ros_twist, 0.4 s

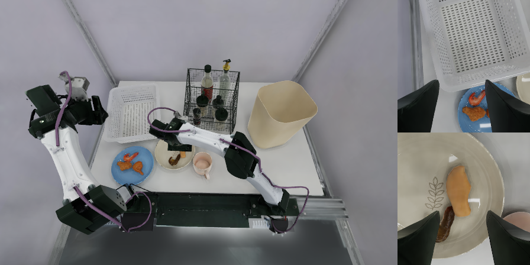R 252 104 66, 45 -8 -89, -6 -100 6, 57. L 285 412 290, 83 -6 -56, -7 -100 0, 56. Camera -123 10 837, 51 2 -86, 2 -100 -1

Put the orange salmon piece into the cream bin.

right_twist: {linear: {x: -0.004, y: -0.014, z: -0.103}, angular: {x: -0.05, y: 0.01, z: 0.05}}
right_gripper: {position: 0.057}
left_twist: {linear: {x: 0.000, y: 0.000, z: 0.000}, angular: {x: 0.00, y: 0.00, z: 0.00}}
left_gripper: {position: 0.056}
